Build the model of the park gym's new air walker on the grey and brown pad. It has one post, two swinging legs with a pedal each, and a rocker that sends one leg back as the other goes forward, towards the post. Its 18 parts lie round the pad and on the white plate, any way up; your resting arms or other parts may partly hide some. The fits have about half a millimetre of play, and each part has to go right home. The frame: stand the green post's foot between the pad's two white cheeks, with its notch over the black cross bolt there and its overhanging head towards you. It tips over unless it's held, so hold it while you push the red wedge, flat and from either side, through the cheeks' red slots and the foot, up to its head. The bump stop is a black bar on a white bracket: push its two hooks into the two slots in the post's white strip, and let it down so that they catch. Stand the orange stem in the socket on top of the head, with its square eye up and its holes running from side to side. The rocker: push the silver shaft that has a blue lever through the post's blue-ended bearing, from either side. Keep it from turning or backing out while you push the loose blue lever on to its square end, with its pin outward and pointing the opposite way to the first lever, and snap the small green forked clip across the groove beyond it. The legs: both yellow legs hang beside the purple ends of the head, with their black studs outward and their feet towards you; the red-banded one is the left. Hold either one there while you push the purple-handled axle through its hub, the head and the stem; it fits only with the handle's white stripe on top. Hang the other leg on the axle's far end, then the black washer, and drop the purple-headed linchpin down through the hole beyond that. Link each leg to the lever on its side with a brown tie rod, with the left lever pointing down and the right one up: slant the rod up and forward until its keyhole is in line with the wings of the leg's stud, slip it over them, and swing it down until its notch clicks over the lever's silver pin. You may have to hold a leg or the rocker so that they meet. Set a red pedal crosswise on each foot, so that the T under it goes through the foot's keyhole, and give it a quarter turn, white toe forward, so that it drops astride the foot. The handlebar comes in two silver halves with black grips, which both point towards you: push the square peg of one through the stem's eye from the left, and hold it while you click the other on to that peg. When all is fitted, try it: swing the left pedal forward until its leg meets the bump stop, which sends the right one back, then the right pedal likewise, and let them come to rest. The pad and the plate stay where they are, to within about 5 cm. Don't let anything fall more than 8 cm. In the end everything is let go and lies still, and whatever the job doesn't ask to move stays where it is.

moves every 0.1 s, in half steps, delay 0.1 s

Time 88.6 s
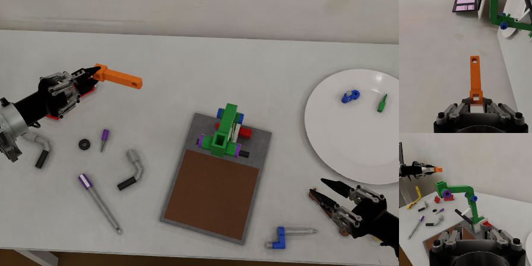C565 R559718325430535563571518569035e643630213 L454707379578512561499598481024e389619288

L521484489516512507490
L519490491514510507490
L525488484516516507490
L525484486516516507490
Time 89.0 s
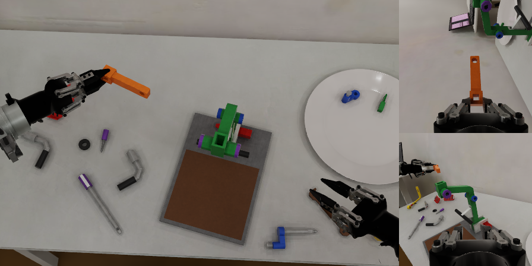C565 R559718325430535563571518569035e643630213 L459704376584509553491600496024e390618289

L512492493508508503490
L510494493506506504490
L512494493508506503490
L514490493510508503490
